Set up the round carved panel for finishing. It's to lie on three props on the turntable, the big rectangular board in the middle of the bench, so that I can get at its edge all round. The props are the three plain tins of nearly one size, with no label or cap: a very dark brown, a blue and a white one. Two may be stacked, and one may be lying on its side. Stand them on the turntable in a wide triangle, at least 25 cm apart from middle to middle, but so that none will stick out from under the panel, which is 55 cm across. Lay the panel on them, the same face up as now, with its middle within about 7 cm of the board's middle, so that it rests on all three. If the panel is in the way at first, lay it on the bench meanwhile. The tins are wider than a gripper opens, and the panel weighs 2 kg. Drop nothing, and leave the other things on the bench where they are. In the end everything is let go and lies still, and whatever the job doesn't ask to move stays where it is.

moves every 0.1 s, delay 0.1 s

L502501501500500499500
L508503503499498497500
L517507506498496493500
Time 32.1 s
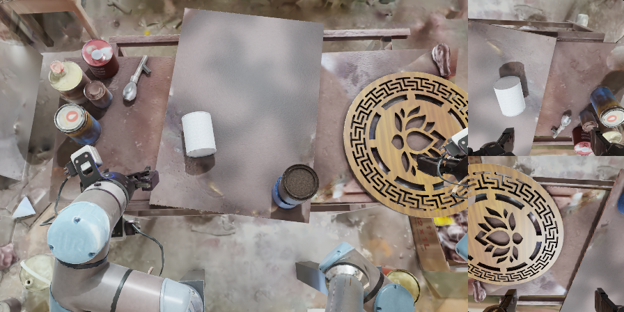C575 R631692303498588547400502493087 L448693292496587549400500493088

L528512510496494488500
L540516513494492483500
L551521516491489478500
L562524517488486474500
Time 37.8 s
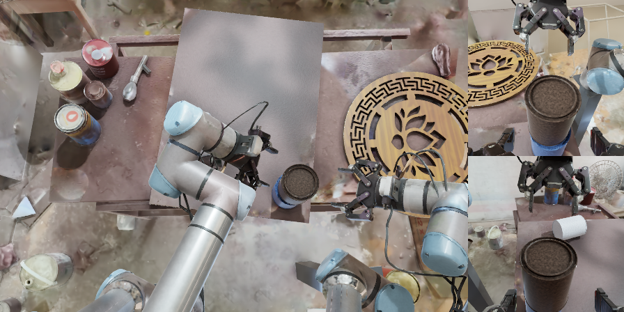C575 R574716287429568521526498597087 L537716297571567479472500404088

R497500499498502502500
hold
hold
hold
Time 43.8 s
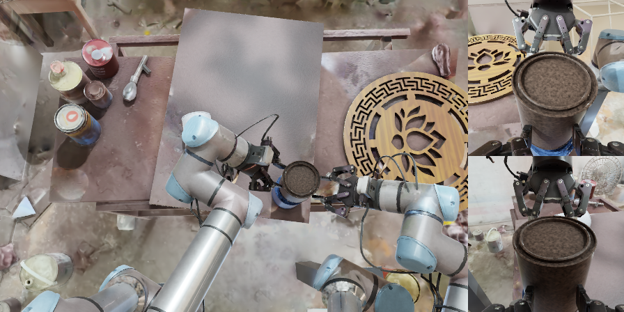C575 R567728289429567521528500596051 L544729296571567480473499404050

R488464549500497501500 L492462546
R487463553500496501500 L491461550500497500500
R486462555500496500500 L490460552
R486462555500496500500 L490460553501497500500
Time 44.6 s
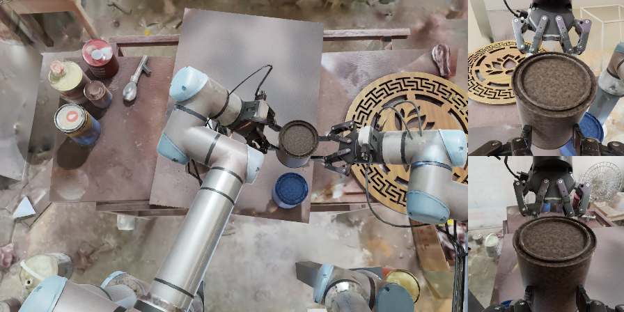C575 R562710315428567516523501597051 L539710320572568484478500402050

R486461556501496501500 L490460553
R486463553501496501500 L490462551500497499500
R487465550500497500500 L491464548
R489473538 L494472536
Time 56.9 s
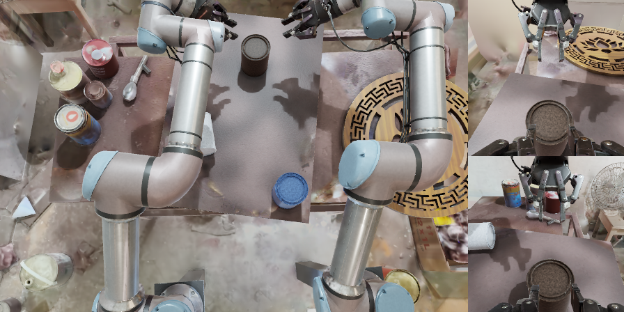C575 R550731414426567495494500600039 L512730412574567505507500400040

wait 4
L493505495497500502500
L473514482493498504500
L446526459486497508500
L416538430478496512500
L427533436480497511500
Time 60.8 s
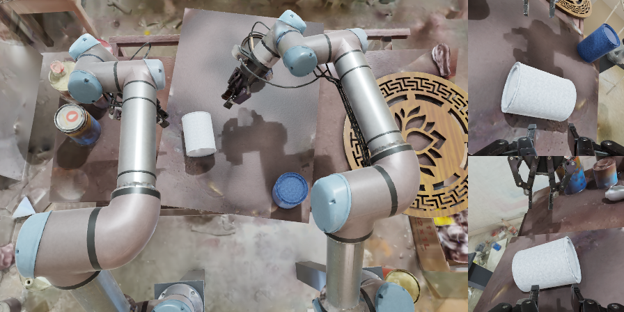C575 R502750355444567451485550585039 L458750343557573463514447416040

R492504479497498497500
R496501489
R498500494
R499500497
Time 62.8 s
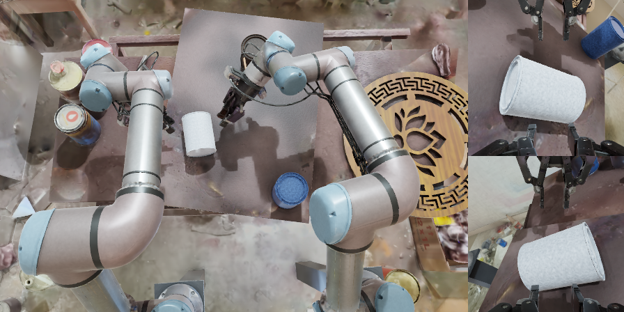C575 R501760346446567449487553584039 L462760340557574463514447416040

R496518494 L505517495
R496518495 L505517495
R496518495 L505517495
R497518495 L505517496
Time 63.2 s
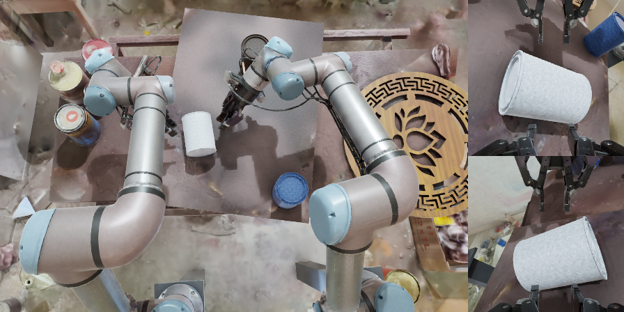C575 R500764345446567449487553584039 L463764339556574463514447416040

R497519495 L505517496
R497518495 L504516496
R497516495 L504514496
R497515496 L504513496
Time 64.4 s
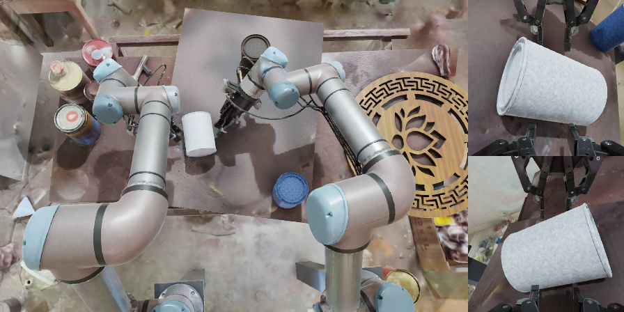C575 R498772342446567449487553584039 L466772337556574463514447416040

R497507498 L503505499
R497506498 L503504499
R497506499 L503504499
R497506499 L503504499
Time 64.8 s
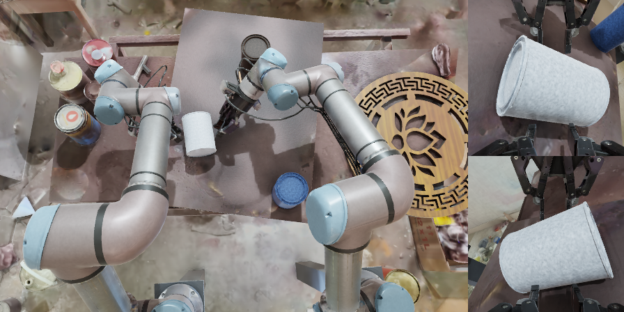C575 R498773342446567449487553584039 L466773337556574463514447416040

R497506499 L503504499
R497506499 L503503499
R497505499 L503503499
R497505499 L504502499
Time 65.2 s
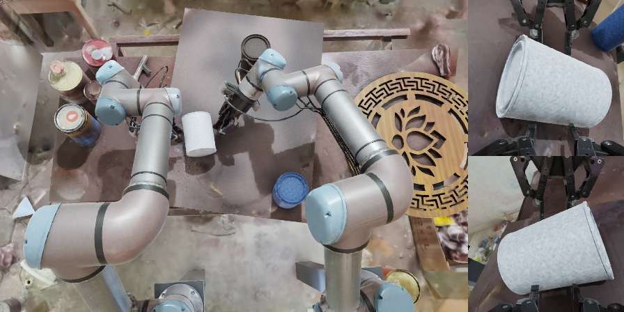C575 R497774342446567449487553584039 L467774337556574463514447416040

R496504499 L504502500
R496504499 L504502500
R496504499 L504502500
R497503499 L503501500
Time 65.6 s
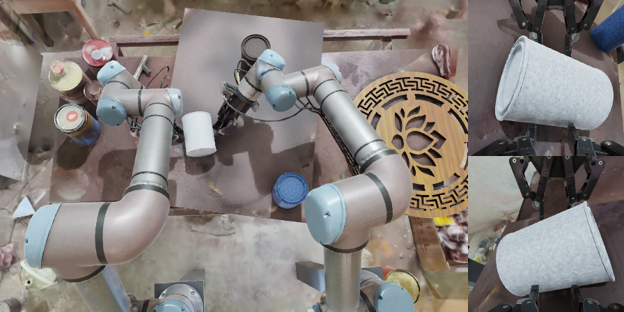C575 R497774341446567449487553584039 L468774337556574463514447416040

R497503499 L503501499
R497503499 L502501499
R498503499 L502501499
R498503499 L502500500
R498503499 L502500500
R498503499 L502500500
R498503499 L502500500
R497503499 L503500500
R497503499 L504500500
R496498499 L504496500
R496494499 L504492500
R496487499 L504484500
R496479499 L504477500
R496471500 L503468503
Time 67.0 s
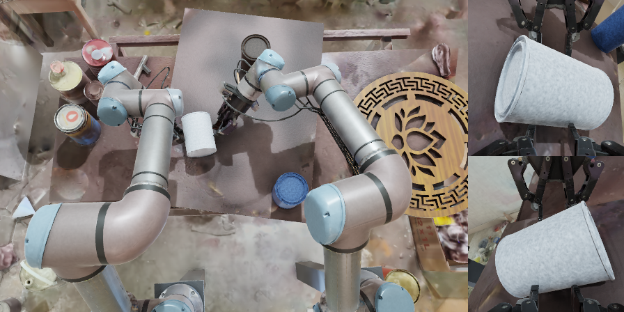C575 R496773341446567449487553584039 L468773337556574462514446417040

R495465502 L503463504
R494463508500498501500 L502462508501498499500
R492463513500497501500 L501461513501497499500
R489462525500495501500 L498460524501495499500
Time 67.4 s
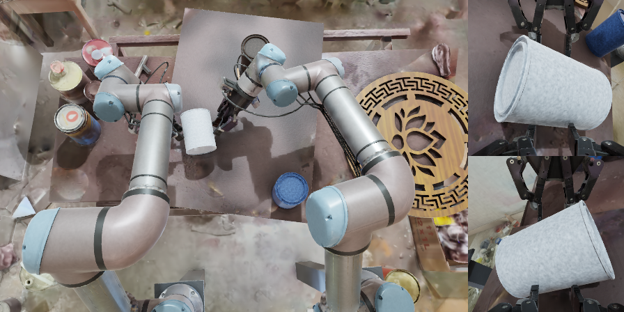C575 R496766342447567449487553584039 L468766337556574462514447417040

R487463536500494501500 L496459534501494499500
R487471534499494501500 L496465533501494499500
R488477530500495501500 L497473529500495499500
R490485519500496501500 L499482520500497499500
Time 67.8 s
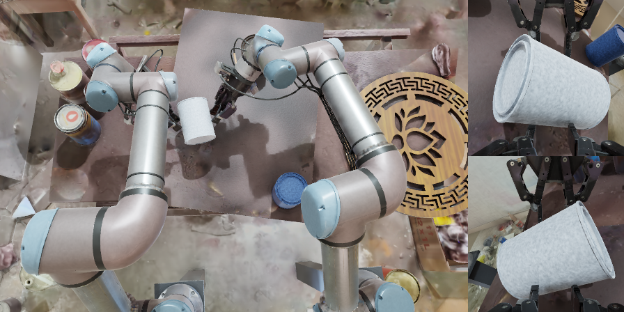C575 R494756351449567446483553583039 L466757345558574465518447417040

R492492511 L500488513
R494496505 L502493508
R495499501 L502495505
R495500499 L503497503
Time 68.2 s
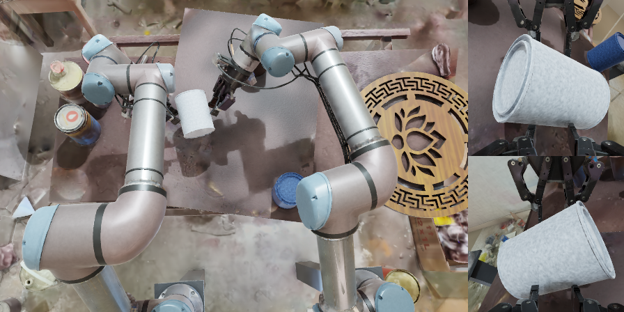C575 R494754354450567446481553583039 L466754347558574466519447418040

R495501499 L503497502
R495501498 L503498502
R495501498 L503498502
R495503501507499502500 L503500504508499501500
R494505503514499504500 L502502506516498503500
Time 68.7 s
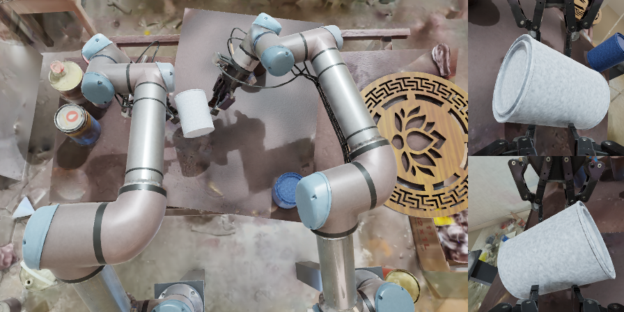C575 R494754354450567446481553583039 L466754347558574466519447418040

R494507505522498506500 L502503507523498505500
R493505507527498507500 L502503508528498506500
R493506508529497508500 L502504508530498507500
R493506508530497509500 L502504508531498507500
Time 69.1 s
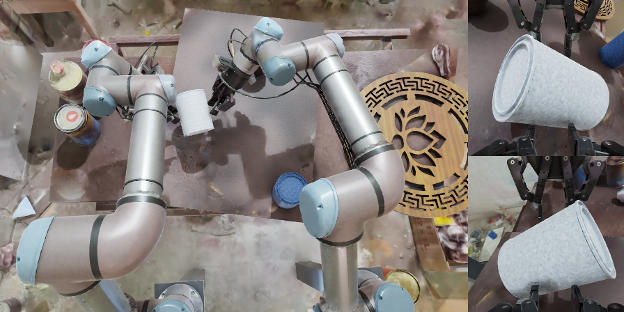C575 R493756356448573456478539590039 L465756349556580479522461411040

R493506508531497509500 L502503508532498507500
R493505508531497509500 L502503508532498508500
R493505508531497510500 L502503508532498508500
R493505508531497510500 L502503508532497508500
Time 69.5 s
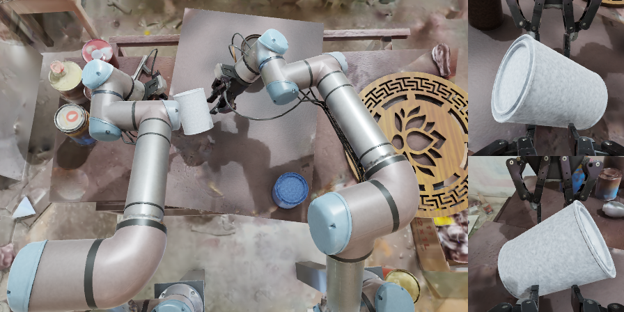C575 R492758359443579477474510596039 L465758351550587505526490404040

R493505508531497510500 L502502508532498508500
R493505508532497510500 L502502508532498508500
R493504508532497510500 L502502508532498509500
R493504507532497510500 L502502508532498509500
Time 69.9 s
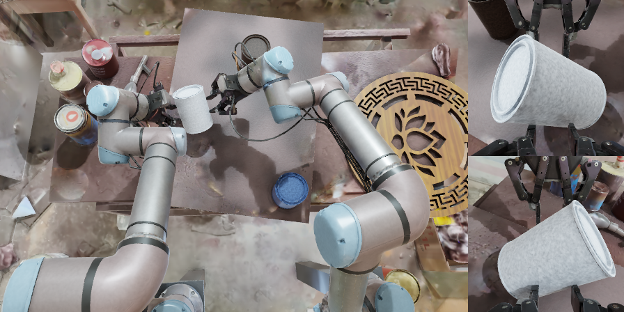C575 R492760362437578496473483595039 L464760353543586528528517406040

R493504507531496510500 L502502508532498509500
R493504506531496510500 L502502507532498509500
R493504506531496511500 L502502507532498509500
R493504506531496511500 L503502506531498510500
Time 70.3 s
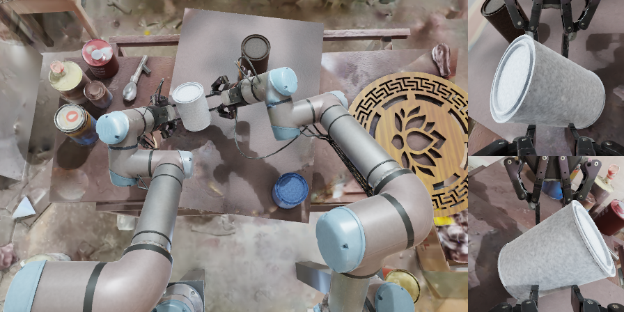C575 R491761364432573512473460587039 L464761355536580549528540413040

R494506505530496511500 L503504505531498510500
R494507505530496511500 L504504505531498510500
R494510504529496511500 L504507504530499510500
R494514503529497511500 L504510504529499510500
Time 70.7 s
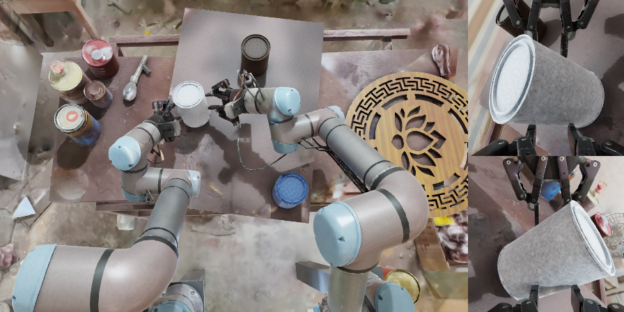C575 R490762367425560530476434571039 L463763357527565571525566429040

R495516501521497509500 L504512502522500507500
R496518499514498506500 L504514501515500505500
R496517497508498504500 L504513500509501502500
R497517497504498502500 L505513500505501501500
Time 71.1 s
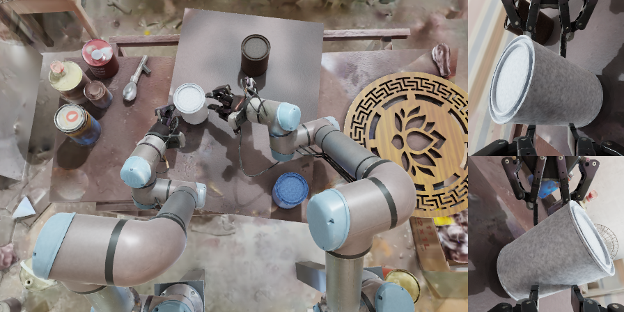C575 R490765368422549538479421558039 L463766358523554581521579442040

R497515497 L504511499
R498513497 L504509499
R498511497 L503507499
R499510497 L503506499
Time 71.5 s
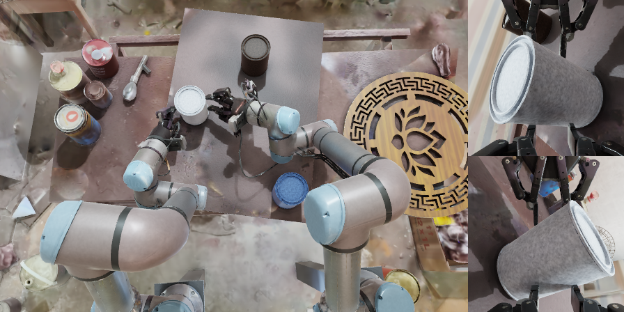C575 R490768368421548539480420556039 L463769358522552582521580443040

R499508498 L502504499
R500506498 L502502499
R501505498 L500501498
R501504499 L499500498
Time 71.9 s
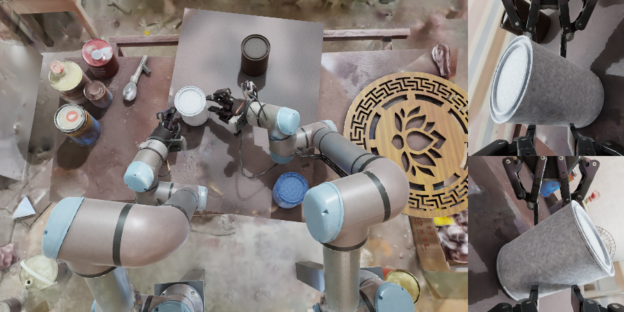C575 R490769368421547539479420556040 L463770358523552582521580444040

R505499500 L495495497
R509494502 L491490495
R513486504 L487483494
R515477506 L485476494
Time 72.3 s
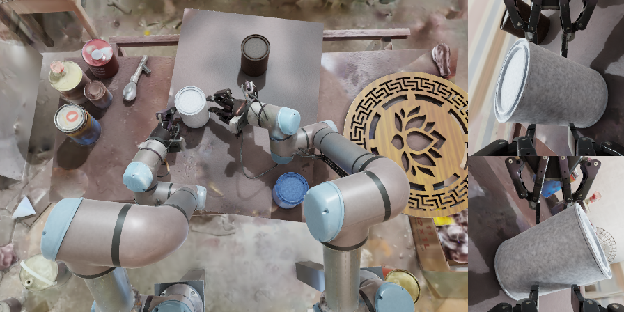C575 R491769368421547538479420556039 L462769357524552582520580443040

R514462506 L486461494
R512449505 L488447495
R510438504500500500510 L490436496500500500510
R509430503500500500510 L491429496500500500510
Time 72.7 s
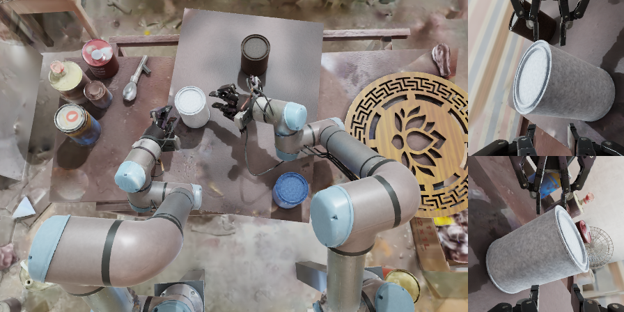C575 R494760369421548538479420557039 L459760356524552582520580443040

R508426503500500500510 L492424497500500500510
R508424503500500500510 L492422497500500500510
R506442502 L494440497500500500506
R504460502 L495458497
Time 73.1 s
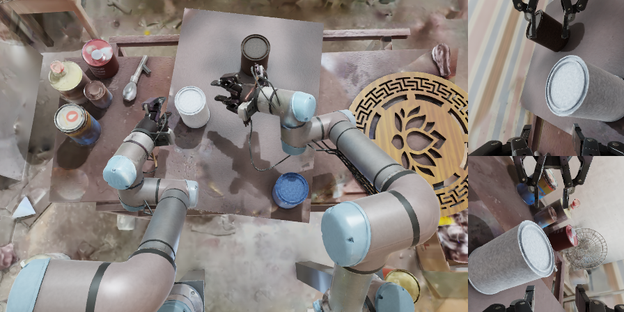C575 R496745369421548538479420557049 L457744356524553582520580443050

R502477501 L497475498
R501488501 L498487499
R501494501 L499493499
R501497501 L499495500
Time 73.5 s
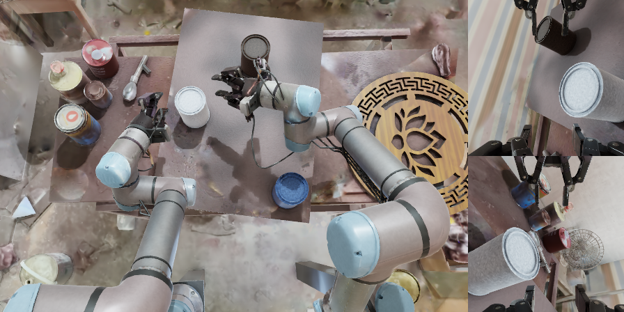C575 R496737370421548538479420557049 L457737355524553582520579443050

R501498501 L499497500
L499498500
hold
hold
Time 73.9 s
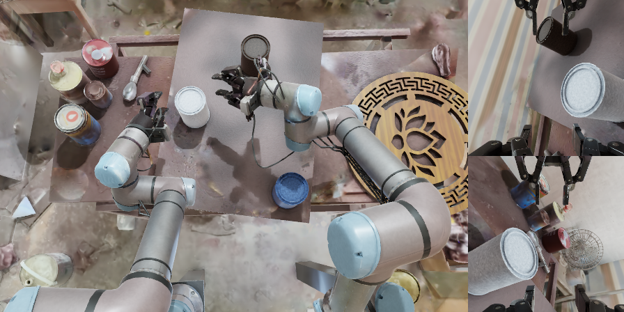C575 R496736370421548538479420557049 L456736355524552582520580443050

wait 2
R502501500499501500500
R510500501498502499500
R522499500496504497500
R538498499492506495500
R554497495489507493500
R568497490486509491500
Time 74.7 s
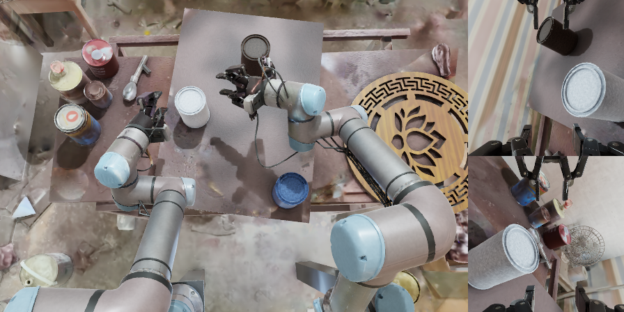C575 R501736370423550538479422560049 L456736355524552582520580443050

R581498482483511489500
R591500472480512488500
R599503459478512488500
R603506446476513488500
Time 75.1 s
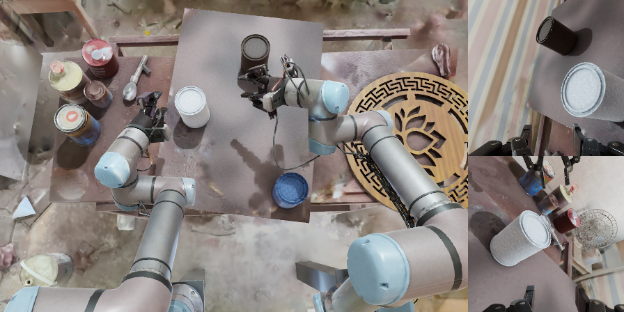C575 R522735366432563537479435573049 L456736355524552582520580443050

R604509432474512488500
R601512419473512489500
R575511433479509492500
R570513425478509492500
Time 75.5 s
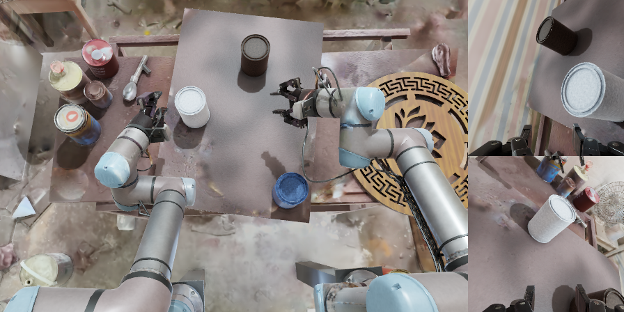C575 R544736352440575530481451585049 L456736355524552582520580443050

R565515417477508493500
R564517405475508494500
R560518396474508495500
R552519393475508496500
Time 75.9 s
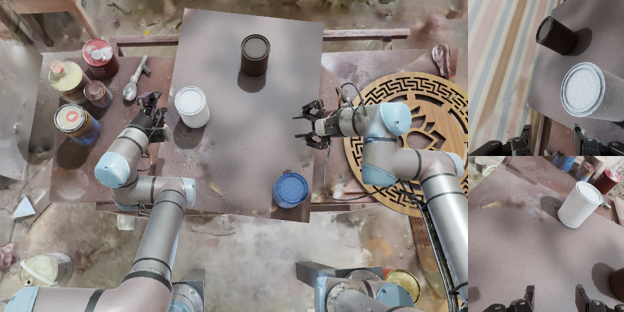C575 R562740330447583517486471595049 L456736355524552582520580443050

R543518396476507497500
R534517404478506498500
R525515416481505499500
R518513431485503500500
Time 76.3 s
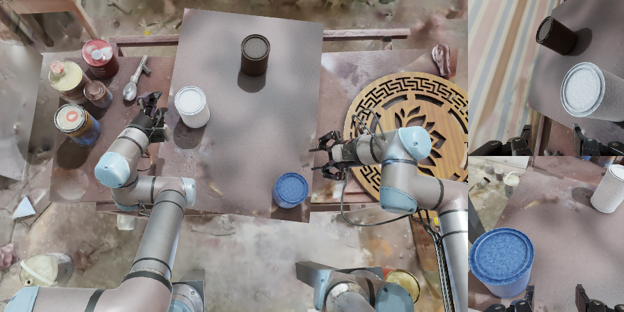C575 R572744306450587504491490599049 L456736355524552582520580443050

R511510449489502500500
R506507467493501500500
R503504480495501500500
R502503489
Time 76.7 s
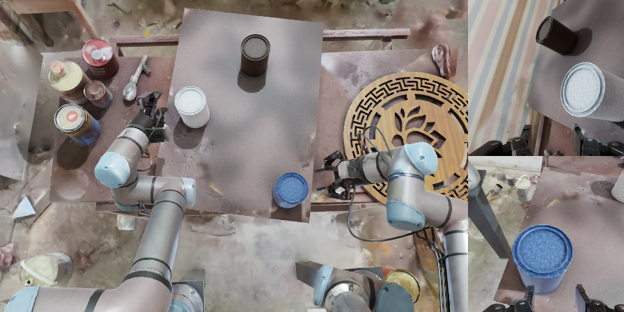C575 R575746295450586498493499600049 L456736355524552582520580443050

R501502494
R501502497
R500501498
hold
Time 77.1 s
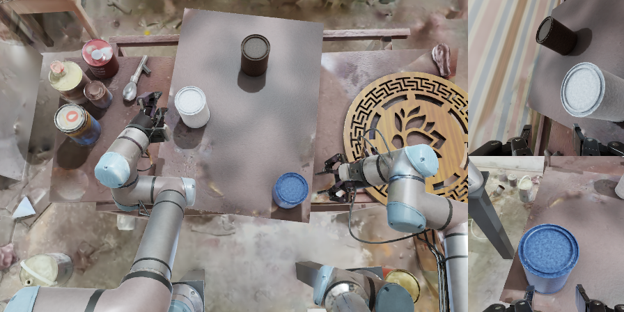C575 R575746294450586497493500600049 L456736355524552582520580443050

L509501498499501499500
L532504492494504495500
L567509480487509490500
L604514463479514484500
L636518441470518480500
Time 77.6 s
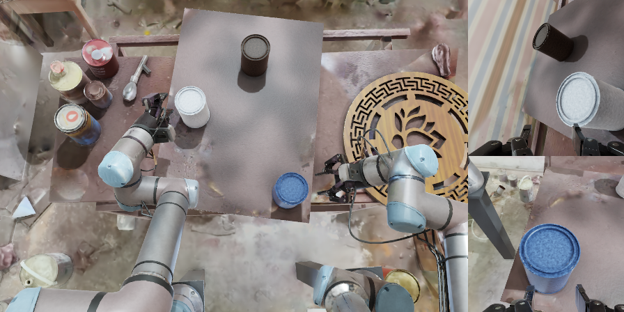C575 R575746293450586496493501600049 L463737353528555579522576439050

L614515448474515484500
L625517427468516484500
L590512443476512489500
L602514421469513489500
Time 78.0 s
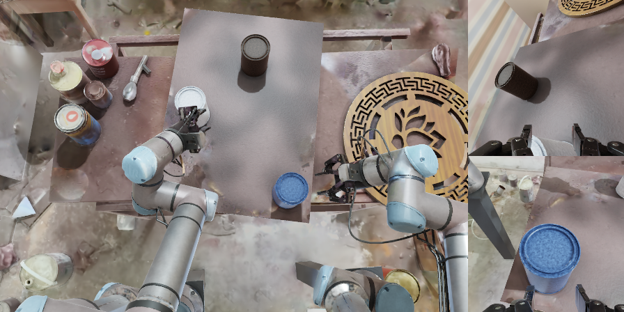C575 R575746293450586496493501600049 L496741338548567557521554419050

L607514400464514489500
L586512415470511492500
L585511401466512493500
L574510397466511496500
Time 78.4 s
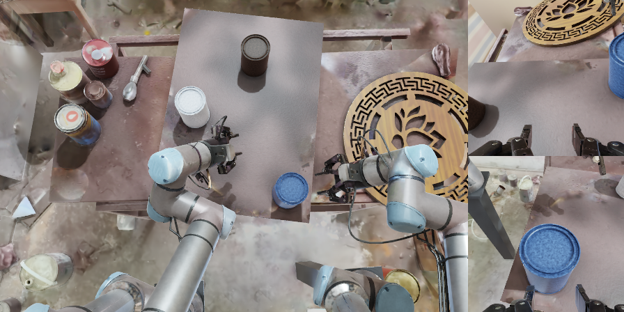C575 R575746293450586496493501600049 L517744321558573536516533407050

L564509399468510498500
L549507415473508499500
L532505440482505500500
L518503464489503501500
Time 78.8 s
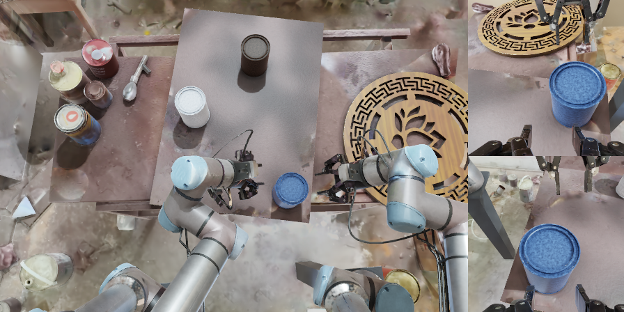C575 R575746293450586496493500600049 L533746296562578509508505400050

L509502481494502501500
L504501491497501500500
L502501495
L501500498
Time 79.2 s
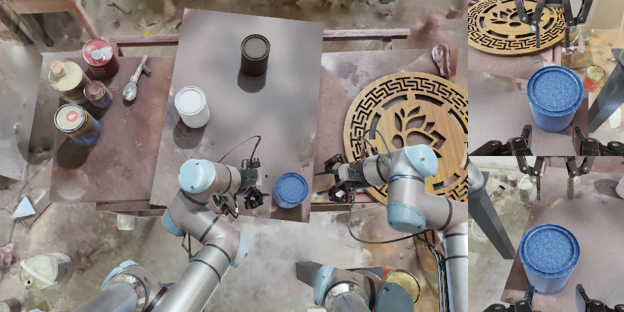C575 R575746293450586496493500600049 L536746291561579505507500400050

hold
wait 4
R501505499 L502505500
R501510497 L506510498
R501515496 L509515497
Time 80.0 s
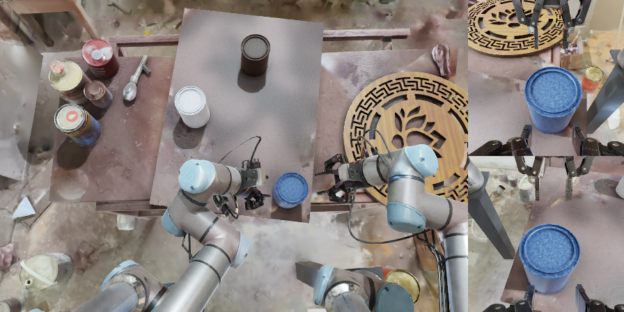C575 R575746293450586496493500600049 L536746291562579504507500400050

R501519495 L511519496
R501521495 L512520496
R501519495 L511519496
R499520496 L510520497
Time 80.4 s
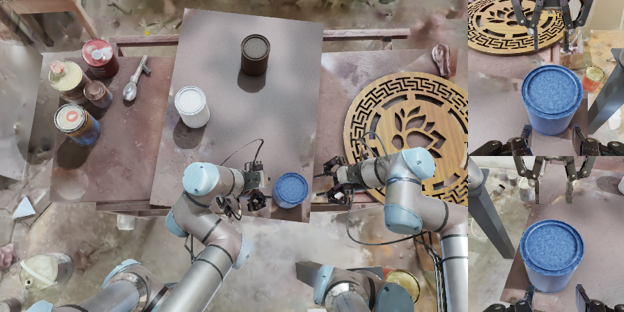C575 R575750292450586496493500600049 L538750290562579504507500400050

R498521497 L508520498
R497521498 L507521499
R496521498 L506520500
R495519498 L506519500
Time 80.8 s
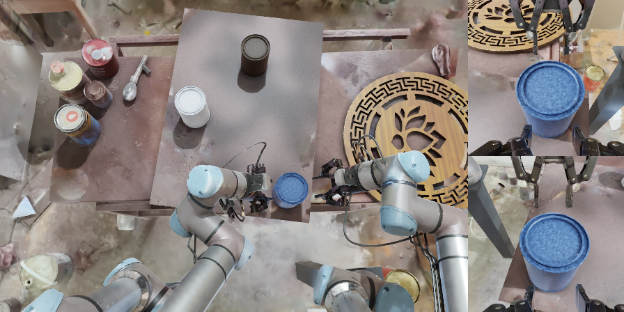C575 R575755292450586496493500600049 L540756289562579504507500400050

R495518499 L505518500
R495516499 L504516500
R496515499 L504514500
R496513499 L504513500
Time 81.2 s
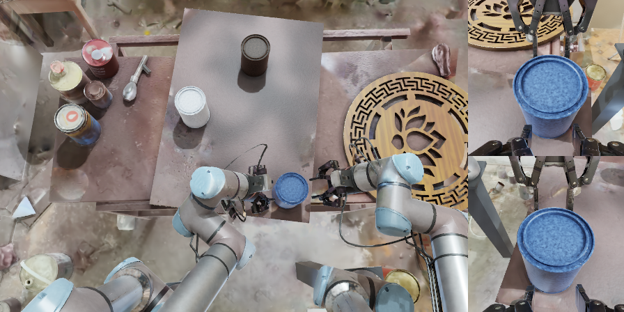C575 R574759292450586496493500600049 L542759289562579504507500400050

R496512499 L504512500
R496511499 L503511500
R496510499 L503510500
R497509499 L503509500
